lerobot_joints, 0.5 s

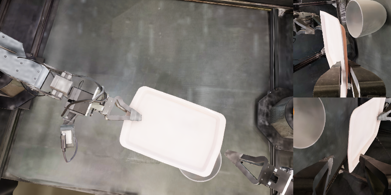R joints 70 -17 40 -60 82 16, -150 -211 228, 36 78 -51, 10 51 85, 39. L joints -12 -9 43 -1 -13 93, -96 9 222, -21 -92 -34, 11 33 -94, 7. Camera -162 -25 698, 24 4 -97, 15 -99 0
{"right_j1.pos": 70.4, "right_j2.pos": -17.4, "right_j3.pos": 39.9, "right_j4.pos": -60.5, "right_j5.pos": 81.7, "right_j6.pos": 16.1, "right_grip.pos": 60, "left_j1.pos": -11.6, "left_j2.pos": -9.2, "left_j3.pos": 42.7, "left_j4.pos": -0.8, "left_j5.pos": -13.4, "left_j6.pos": 92.9, "left_grip.pos": 11}

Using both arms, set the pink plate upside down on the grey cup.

{"right_j1.pos": 84.3, "right_j2.pos": -30.7, "right_j3.pos": 45.1, "right_j4.pos": -60.3, "right_j5.pos": 80.2, "right_j6.pos": 15.8, "right_grip.pos": 62, "left_j1.pos": -12.3, "left_j2.pos": -6.2, "left_j3.pos": 42.1, "left_j4.pos": -1.2, "left_j5.pos": -18.6, "left_j6.pos": 77.7, "left_grip.pos": 0}
